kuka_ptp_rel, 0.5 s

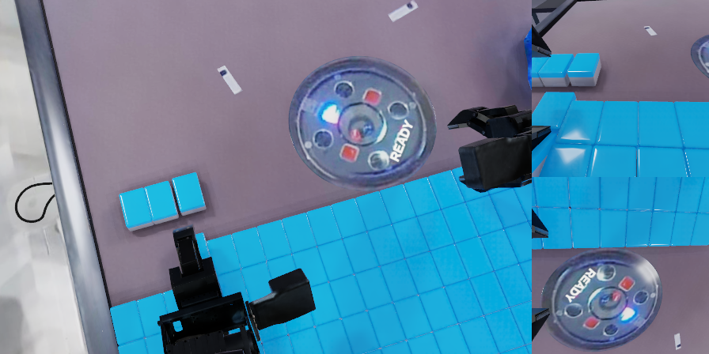R joints -21 -66 58 -106 3 18 29, 407 -275 100, 37 34 -86, 92 0 39, 65. L joints -4 26 -66 -104 -58 67 -22, 372 113 57, 73 3 -68, -68 -3 -73, 65. Camera 158 64 925, 32 -8 -94, -25 -97 0

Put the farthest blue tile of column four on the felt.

R: GRIP(65.8)
L: PTP_REL {A1 -6.39, A2 1.59, A3 0.46, A4 -0.66, A5 4.52, A6 -2.01, A7 -14.31}
L: GRIP(66.2)
